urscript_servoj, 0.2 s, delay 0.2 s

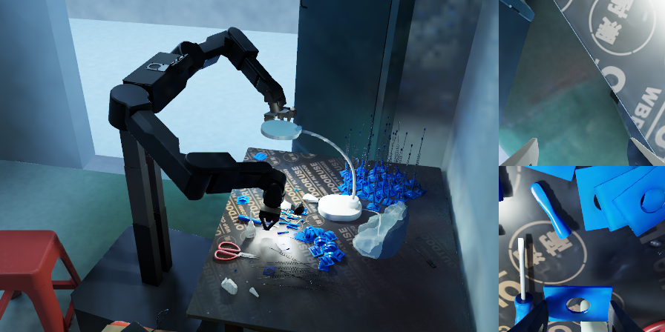R joints -77 30 102 -82 -98 -42 72, 472 -181 52, -13 -5 -99, 17 -98 2, 40. L joints 44 -79 -72 110 75 7 -52, 338 385 73, 25 -11 -96, -42 -91 0, 59. Camera 880 -1461 1204, -29 77 -56, 94 35 0
servoj([-1.3367, 0.5286, 1.7837, -1.4395, -1.7134, -0.7412, 1.2483]) # right
rq_move(153) # right
servoj([0.7731, -1.3819, -1.2576, 1.9176, 1.3075, 0.1237, -0.9033]) # left
rq_move(104) # left

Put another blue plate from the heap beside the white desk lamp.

servoj([-1.3503, 0.4793, 1.7994, -1.6062, -1.7651, -0.8864, 1.1948]) # right
rq_move(162) # right
rq_move(102) # left
